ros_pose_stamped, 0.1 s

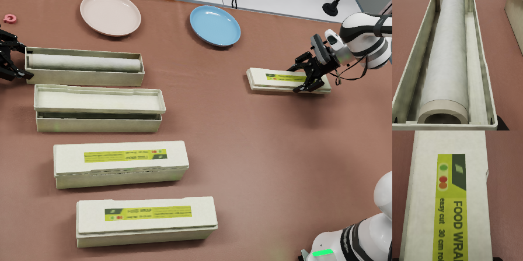R 611 -608 29, 0 51 -86, 100 0 0, 79. L 602 250 33, 5 -86 -50, -100 -5 0, 81. Camera -113 183 892, 48 -36 -80, -17 -93 32
right_pose: {position: {x: 0.6115, y: -0.6078, z: 0.0286}, orientation: {x: -0.680, y: -0.683, z: -0.186, w: 0.188}}
right_gripper: {position: 0.0795}
left_pose: {position: {x: 0.6021, y: 0.2504, z: 0.0331}, orientation: {x: 0.628, y: -0.597, z: 0.363, w: 0.343}}
left_gripper: {position: 0.0807}

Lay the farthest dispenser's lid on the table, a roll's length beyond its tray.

right_pose: {position: {x: 0.6167, y: -0.6112, z: 0.0184}, orientation: {x: -0.676, y: -0.686, z: -0.189, w: 0.193}}
right_gripper: {position: 0.0399}
left_pose: {position: {x: 0.6021, y: 0.2503, z: 0.0329}, orientation: {x: 0.628, y: -0.597, z: 0.363, w: 0.343}}
left_gripper: {position: 0.0401}
